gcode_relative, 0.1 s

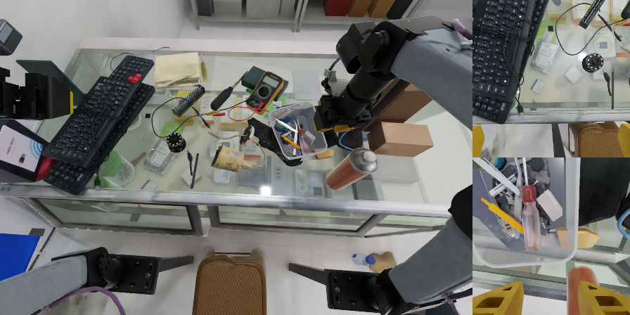R 368 -206 138, 0 8 -100, 13 -99 -8, 35. L 268 354 321, 47 -1 -88, 1 -100 2, 93. Camera 67 4 585, 42 4 -91, 6 -100 -2

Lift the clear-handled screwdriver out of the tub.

T1 G91 G1 X0.1 Y1.5 Z-4.9 A-0.1 B0.4 C0.1 S34.5
